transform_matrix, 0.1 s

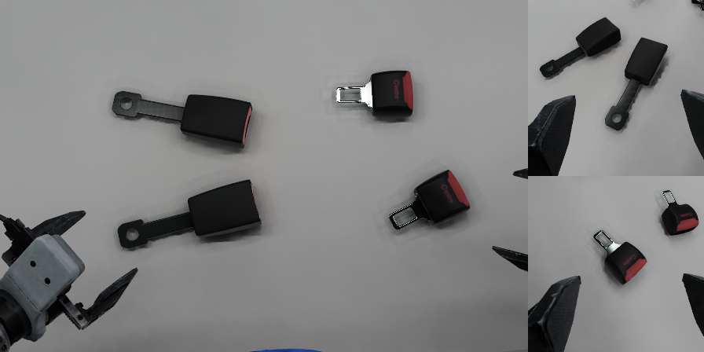R 198 -249 125, 39 62 -68, 91 -39 16, 71. L 205 159 124, 53 -68 -50, -80 -59 -4, 71. Camera 88 10 964, 20 -2 -98, -10 -100 0
right matrix: 0.163 0.906 0.390 0.198 0.676 -0.391 0.625 -0.249 0.719 0.162 -0.676 0.125; gripper: 0.071
left matrix: 0.269 -0.804 0.530 0.205 -0.428 -0.593 -0.682 0.159 0.863 -0.044 -0.504 0.124; gripper: 0.071

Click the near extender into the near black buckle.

right matrix: 0.123 0.932 0.342 0.204 0.720 -0.321 0.615 -0.247 0.683 0.171 -0.710 0.121
left matrix: 0.262 -0.830 0.492 0.209 -0.461 -0.556 -0.692 0.149 0.848 -0.046 -0.529 0.118
